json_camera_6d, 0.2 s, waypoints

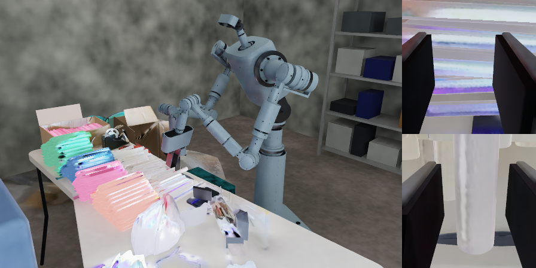R -135 175 1845, 2 95 32, -69 -22 69, 31. L -135 131 1634, -23 82 52, 67 -25 70, 30. Base. Head 0 63. Camera 887, 0 -94 -34
{"right": {"position": [-0.135, 0.175, 1.845], "rotation": [-0.727, 0.236, -0.645, -0.686, -0.221, 0.693], "gripper": 0.031}, "left": {"position": [-0.135, 0.131, 1.634], "rotation": [-0.708, -0.505, 0.493, 0.668, -0.255, 0.699], "gripper": 0.030}, "base": [0.000, 0.000, 0.000], "head": [0.000, 1.098]}

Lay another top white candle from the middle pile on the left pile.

{"right": {"position": [-0.133, 0.164, 1.844], "rotation": [-0.726, 0.244, -0.643, -0.687, -0.223, 0.691], "gripper": 0.032}, "left": {"position": [-0.135, 0.131, 1.634], "rotation": [-0.709, -0.505, 0.493, 0.668, -0.256, 0.699], "gripper": 0.031}, "base": [0.000, 0.000, 0.000], "head": [0.000, 1.096]}
